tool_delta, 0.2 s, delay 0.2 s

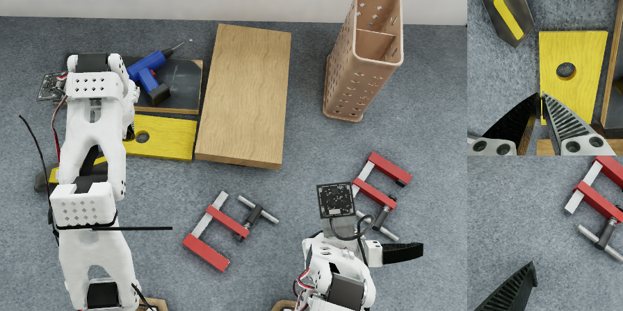R 172 502 120, 21 81 55, 96 -27 4, 110. L -128 484 270, 1 100 5, 9 -5 100, 0. Camera 560, 5 91 42, 100 -5 0

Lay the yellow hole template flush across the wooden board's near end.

L497496529503500500519
